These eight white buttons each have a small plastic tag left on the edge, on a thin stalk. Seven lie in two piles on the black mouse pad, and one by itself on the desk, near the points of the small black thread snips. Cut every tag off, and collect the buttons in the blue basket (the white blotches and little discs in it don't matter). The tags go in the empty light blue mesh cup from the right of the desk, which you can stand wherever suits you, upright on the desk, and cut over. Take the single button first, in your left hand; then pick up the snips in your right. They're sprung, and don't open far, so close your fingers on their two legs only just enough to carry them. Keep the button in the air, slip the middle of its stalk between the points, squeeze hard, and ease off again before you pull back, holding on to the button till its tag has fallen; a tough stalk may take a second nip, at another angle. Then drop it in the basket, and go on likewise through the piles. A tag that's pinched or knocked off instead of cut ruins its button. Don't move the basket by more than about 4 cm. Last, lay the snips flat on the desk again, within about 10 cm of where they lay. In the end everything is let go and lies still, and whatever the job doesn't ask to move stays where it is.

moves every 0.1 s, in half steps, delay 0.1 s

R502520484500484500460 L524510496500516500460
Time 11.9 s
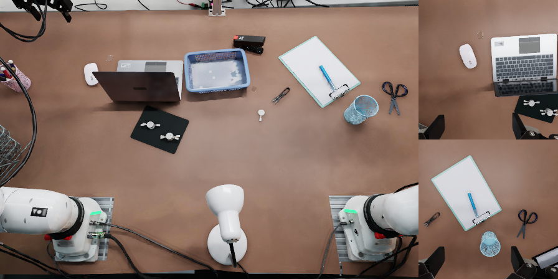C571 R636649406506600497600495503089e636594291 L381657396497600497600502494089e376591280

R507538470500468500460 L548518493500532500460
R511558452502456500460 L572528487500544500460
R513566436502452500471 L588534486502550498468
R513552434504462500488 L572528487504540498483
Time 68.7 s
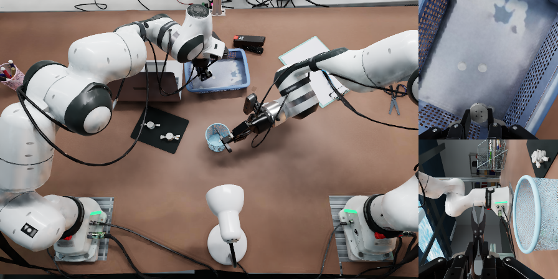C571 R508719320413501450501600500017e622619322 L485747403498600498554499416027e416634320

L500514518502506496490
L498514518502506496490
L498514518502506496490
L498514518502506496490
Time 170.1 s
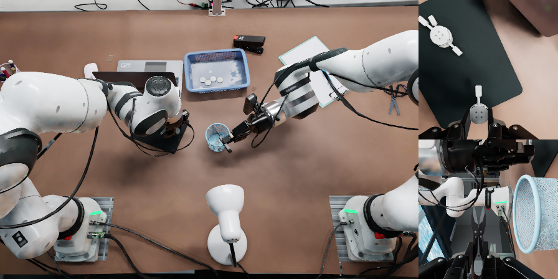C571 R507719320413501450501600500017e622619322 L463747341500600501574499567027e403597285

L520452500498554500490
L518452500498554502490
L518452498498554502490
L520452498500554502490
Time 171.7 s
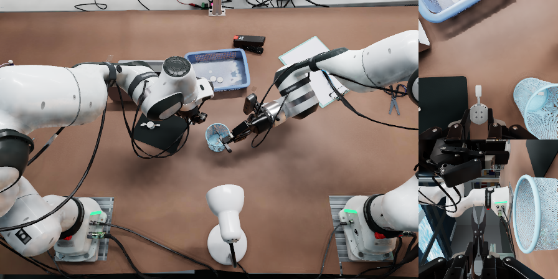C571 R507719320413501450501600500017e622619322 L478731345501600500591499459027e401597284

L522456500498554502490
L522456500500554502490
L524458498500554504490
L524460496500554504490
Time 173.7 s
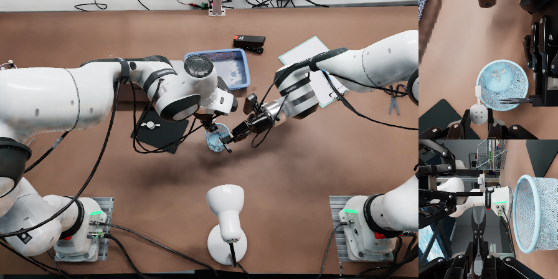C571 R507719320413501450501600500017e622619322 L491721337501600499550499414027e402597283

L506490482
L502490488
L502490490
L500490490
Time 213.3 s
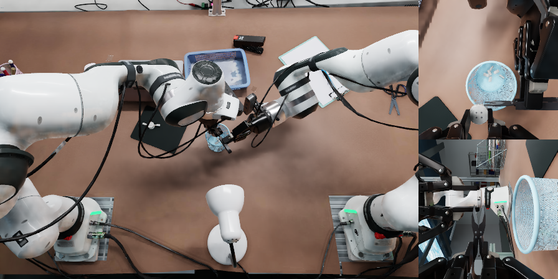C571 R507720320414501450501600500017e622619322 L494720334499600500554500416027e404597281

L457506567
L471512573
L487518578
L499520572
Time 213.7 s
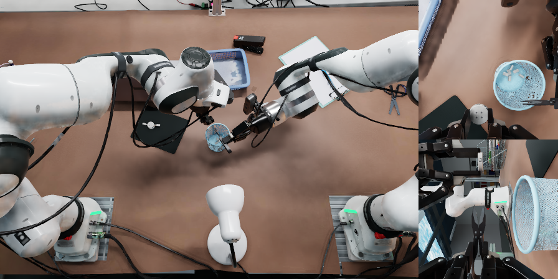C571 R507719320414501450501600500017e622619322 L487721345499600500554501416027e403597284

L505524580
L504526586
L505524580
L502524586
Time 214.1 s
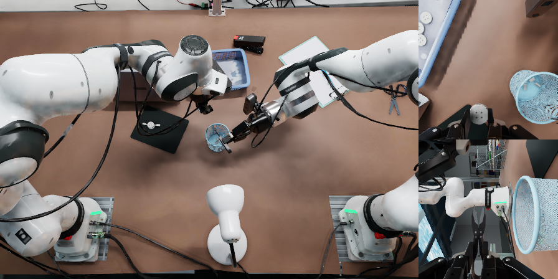C571 R507719320413501450501600500017e622619322 L486724356500600500554500416027e406600289

L500524590
L501520580
L500520586
L500522590
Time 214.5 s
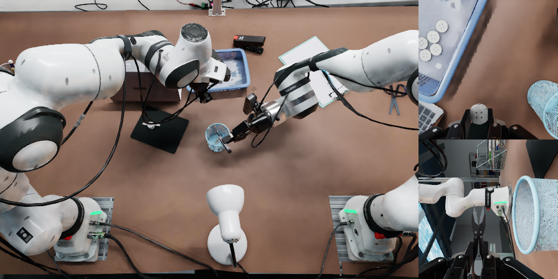C571 R507719320413501450501600500017e622619322 L486727368499600500554500416027e409605296

L502518582
L502520586
L502522592
L502520584
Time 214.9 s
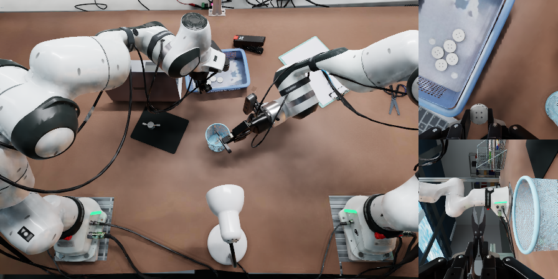C571 R507719320413501450501600500017e622619322 L485730380499600500554500416027e411611303

L502522590
L502522594
L502520584
L502524590
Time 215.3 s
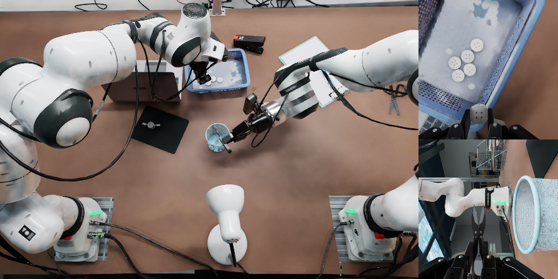C571 R507719320413501450501600500017e622619322 L485733392499600500554500416027e414618309

L502528592
L504526584
L505536580
L505544572
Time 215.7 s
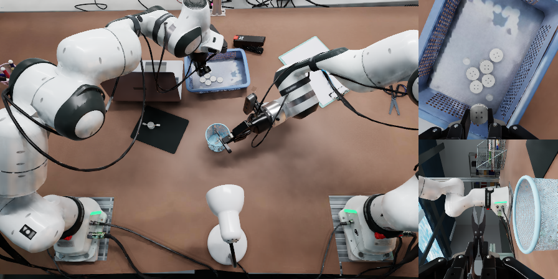C571 R507719320413501450501600500017e622619322 L484737403499600500554501416027e416627316

L505536554
L505540544
L503536536
L501532530
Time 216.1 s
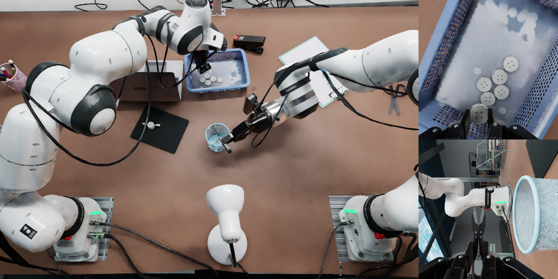C571 R507719320413501450501600500017e622619322 L485743410499600500554500416027e417636320

L500524526
L500520522
L500516520
L500516518
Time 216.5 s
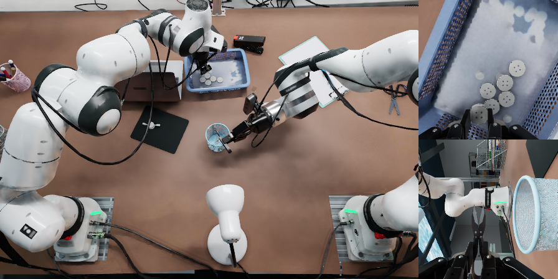C571 R507719320413501450501600500017e622619322 L485748412498600499554500416027e418640322

L498516518
L498516518
L498516518
L500512518
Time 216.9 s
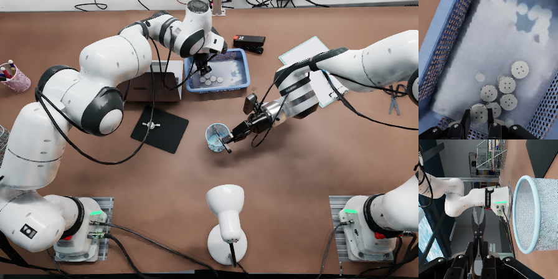C571 R507719320413501450501600500017e622619322 L485751412498600499554500416027e419642323

L500508518
L500502516
L500500516
L500498516
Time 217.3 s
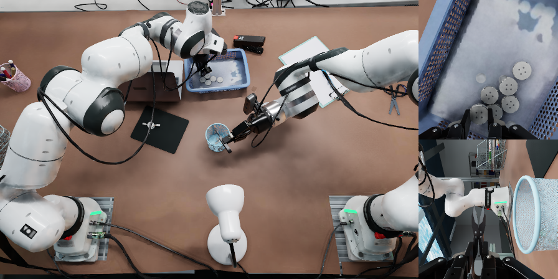C571 R507719320413501450501600500017e622619322 L485752412498600499554500416027e419644323

L500498516
L500498514
L502500508
L504502502
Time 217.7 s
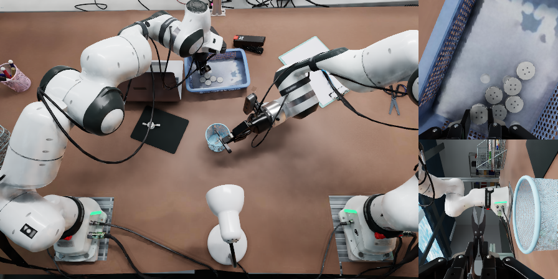C571 R507719320413501450501600500017e622619322 L484752414498600500553500415027e419644323

L508502498
L506502498
L504500498
hold
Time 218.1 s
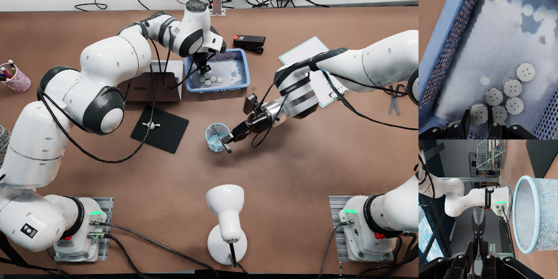C571 R507719320413501450501600500017e622619322 L485752414500600500553500415027e418644324

hold
hold
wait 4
L500496498500504500516
L500492498500508500516
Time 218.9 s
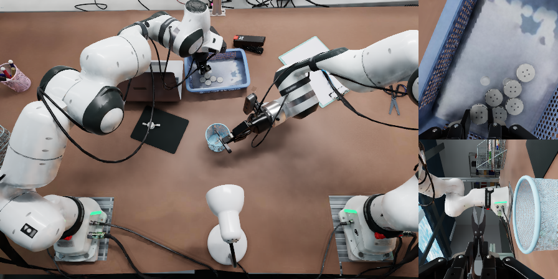C571 R507719320413501450501600500017e622619322 L485752414500600500553500415027e418644324

L500490498500512500516
L498486500500514500511
L494476496500514500500
L492464494498514500500
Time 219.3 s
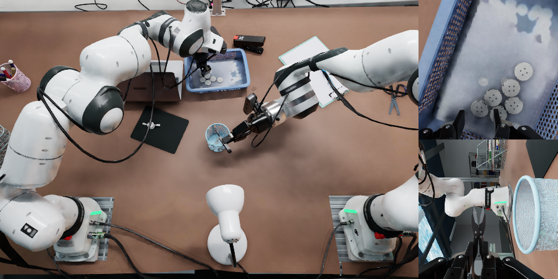C571 R507719320413501450501600500017e622619322 L485752415500600500548500412042e418644324

L486434480498514500500
L479408468498514500500
L475400432498514502500
L470400401496514504500
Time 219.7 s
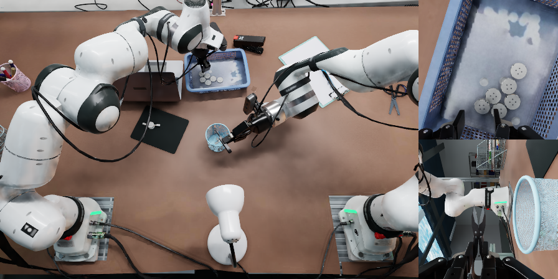C571 R507719320413501450501600500017e622619322 L486745415502600501542500409042e417640323

L470416379496514506500
L470430375496514506500
L470450389498510504500
L472456395498510504500
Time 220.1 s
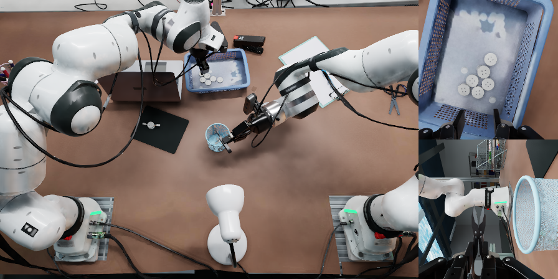C571 R507719320413501450501600500017e622619322 L486732403502600500536499407042e413625316

L472458397500510504500
L474462407500510502500
L476456406500510502500
L474454404500510502500
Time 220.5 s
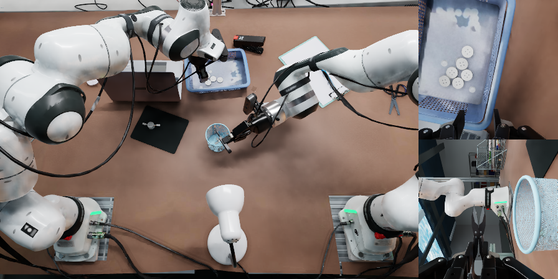C571 R507719320413501450501600500017e622619322 L486727391501600499531499405042e410615309

L474456409500508502500
L470456405502508502500
L466458401502508502500
L466464407500508502500
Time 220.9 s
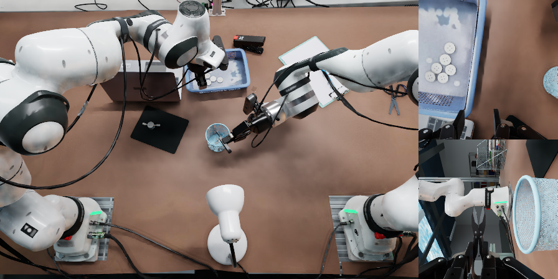C571 R507719320413501450501600500017e622619322 L485721379501600499526499403042e407608302

L450472407500508502500
L438480407500508500500
L436488417500506500500
L421500423500506498500
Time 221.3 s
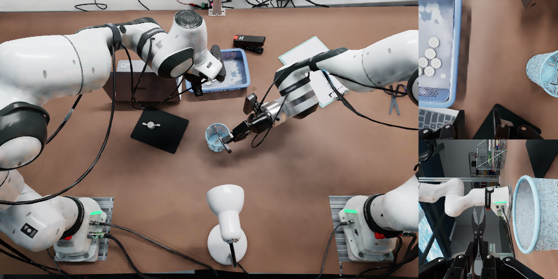C571 R507719320413501450501600500017e622619322 L482718368499600500521500402042e403602295

L409512430498506498500
L413516440498504498500
L405524450496504496500
L405530458496504496500
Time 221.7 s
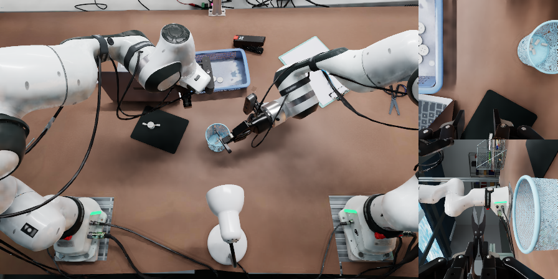C571 R507719320413501450501600500017e622619322 L473720361498600501516501401042e398597288

L411528464496504496500
L409532468498504496500
L407534470498504496500
L412530472498504496500
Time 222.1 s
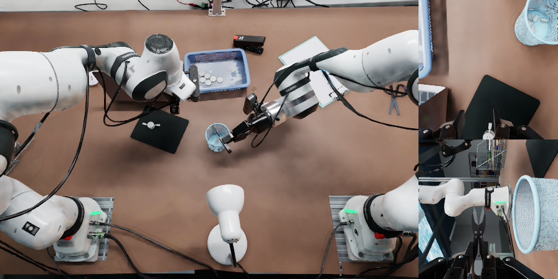C571 R507719320413501450501600500017e622619322 L462727358498600500511500401042e394595286

L408530472498504496500
L404532472498504496500
L412526472
L411530470498502496500
